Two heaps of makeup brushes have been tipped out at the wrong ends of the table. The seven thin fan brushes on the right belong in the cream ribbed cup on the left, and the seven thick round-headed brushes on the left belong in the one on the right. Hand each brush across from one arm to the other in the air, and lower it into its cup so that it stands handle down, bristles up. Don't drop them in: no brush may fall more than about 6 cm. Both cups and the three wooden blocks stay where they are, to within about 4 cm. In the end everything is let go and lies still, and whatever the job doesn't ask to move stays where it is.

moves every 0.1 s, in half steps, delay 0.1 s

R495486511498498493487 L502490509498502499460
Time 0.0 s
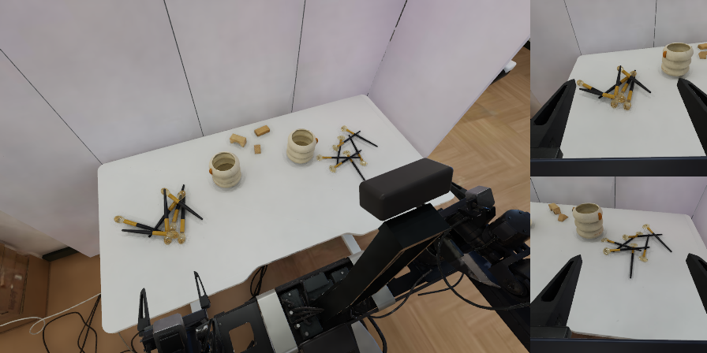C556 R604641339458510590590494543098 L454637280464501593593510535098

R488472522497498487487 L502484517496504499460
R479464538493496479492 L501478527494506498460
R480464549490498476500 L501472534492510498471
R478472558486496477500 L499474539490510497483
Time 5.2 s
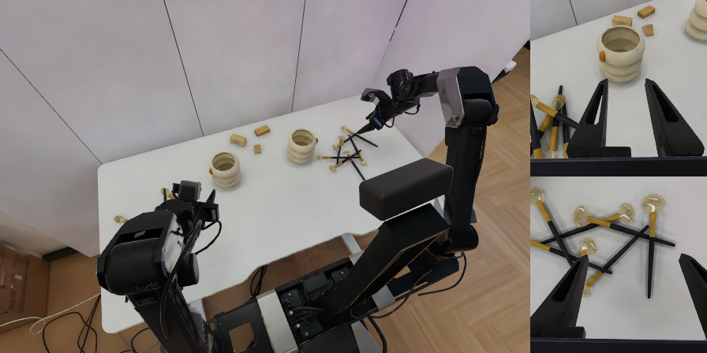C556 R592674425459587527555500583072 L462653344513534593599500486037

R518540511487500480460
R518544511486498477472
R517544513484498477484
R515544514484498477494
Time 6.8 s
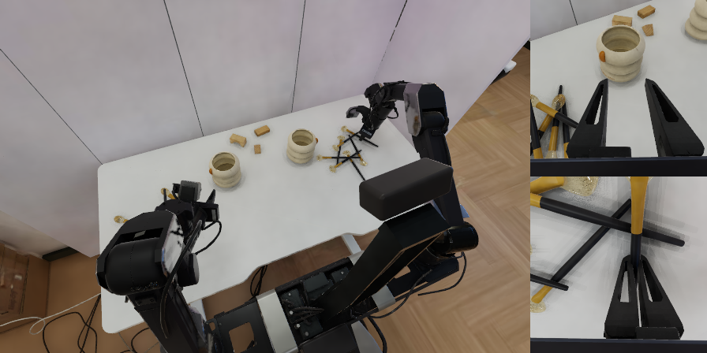C556 R599699430488599509554500584007 L462654344513534593599500486037

R499502498500500500494
R499502498500500500494
R499490498
R499476498
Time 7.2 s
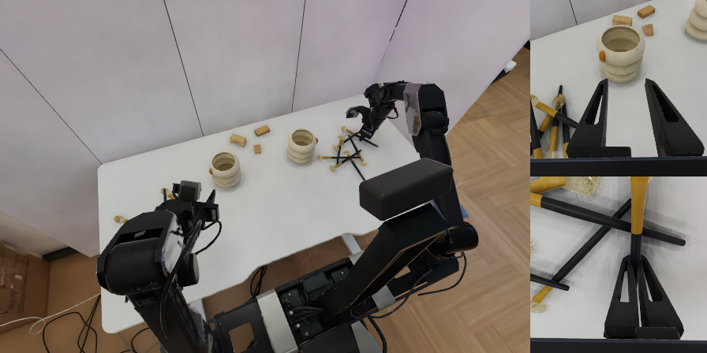C556 R598699430488599508554500584007 L462654344513534593599500486037

R499458502
R500444506
R499444510
R500452508
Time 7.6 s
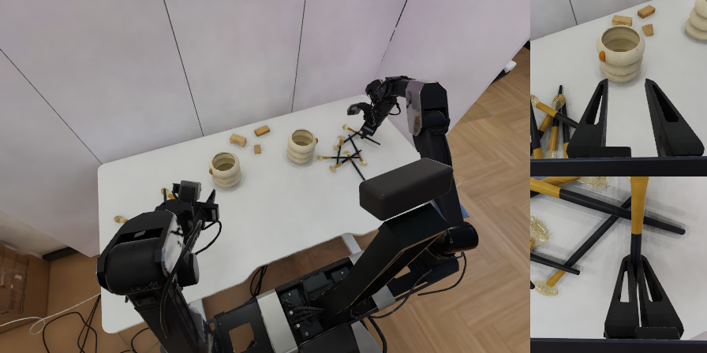C556 R598692429488599507554501584007 L462654344513534593599500486037

R500472506
R501484504
R501492504
R501494504
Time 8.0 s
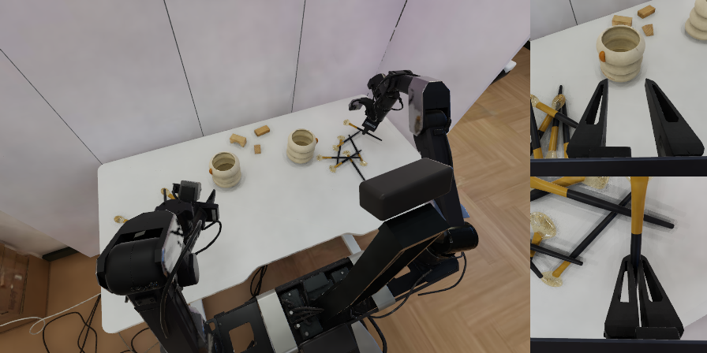C556 R598689430488599507554500584007 L462654344513534593599500486037

R501494504
R499494502
R499496502
hold
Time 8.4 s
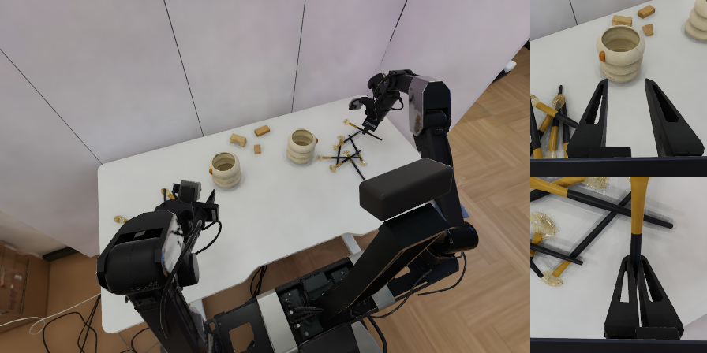C556 R598688430488599508554500584007 L462654344513534593599500486037

hold
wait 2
R487494486501504504494 L518500511495506495500
R472490474500506508494 L536502520492512490500
R457482455500508515494 L554498531492518483500
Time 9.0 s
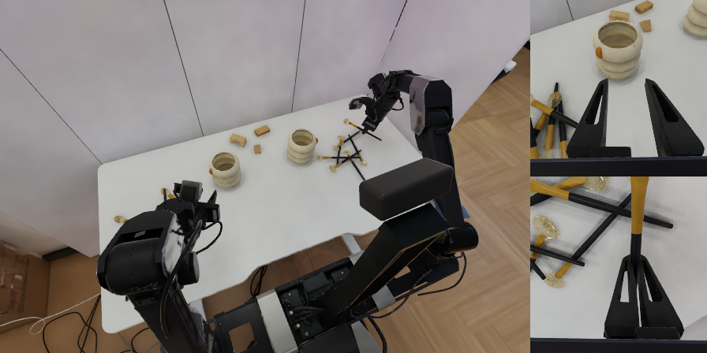C556 R596687428485599509557501582007 L464655345517538591598497483037

R447480450502510517494 L563496536491520481500
R449480444500510516494 L566496539489522480500
R447480444500508516494 L568496540489522480500
R447480444502508517494 L566500539489520480500
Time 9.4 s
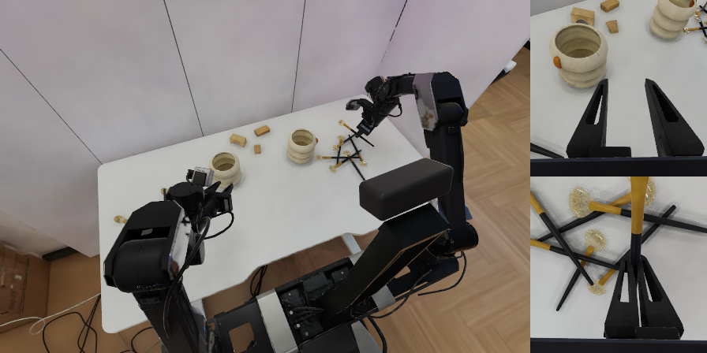C556 R586684419474596512563508577007 L477655351536541584593481470037

R447480444502510517494 L568502540489522480500
R449480444502510517494 L568502540487522480500
R449480444502510517494 L566502539487522480500
R449482444502510517494 L566500539489522480500
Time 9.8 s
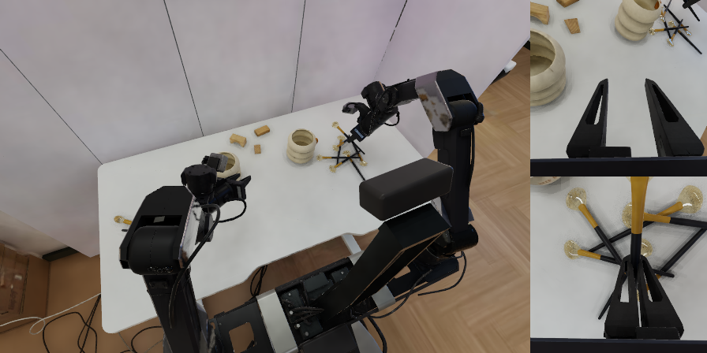C556 R576680409464592516569515571007 L490655358554542573584464459037

R447480444502508517494 L566502539489520480500
R447480444501508519494 L566502539487520480500
R448480446501508519494 L567504537487522480500
R449482444502508517494 L566504539489522480500
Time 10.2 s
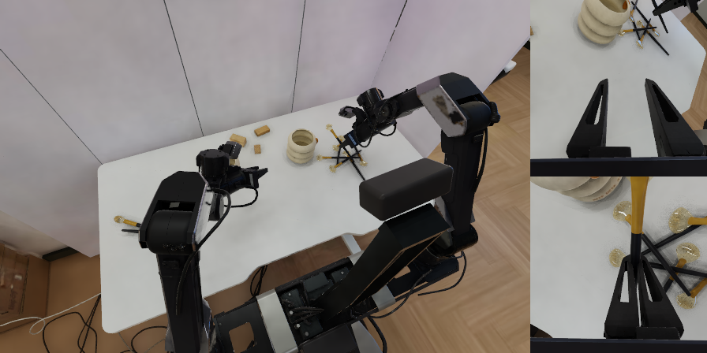C556 R566676400454586520572523565007 L503656365570539560571449451037

R449482444502508517494 L567504537489522480500
R448482442502508517494 L567504537486520482500
R449482444502510517494 L567502537486520482500
R449482444502508517494 L568502538489522480500
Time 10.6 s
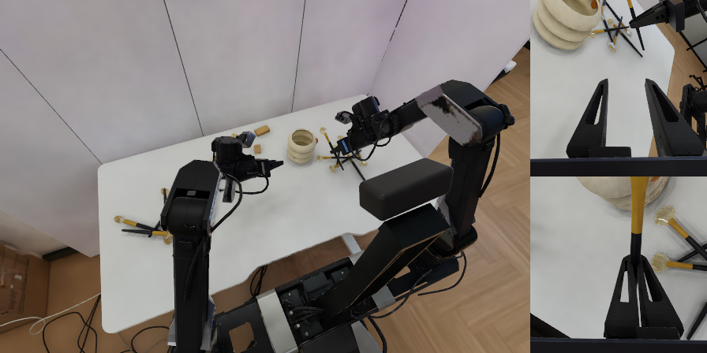C556 R555672390445580525574532559007 L515656371583533546555435447037

R452484447502508515494 L565504537489520480500
R470490465502504509494 L541506524493512488500
R474492468502502507494 L536504520494510490500
R476490473502506509494 L536498520494512490500
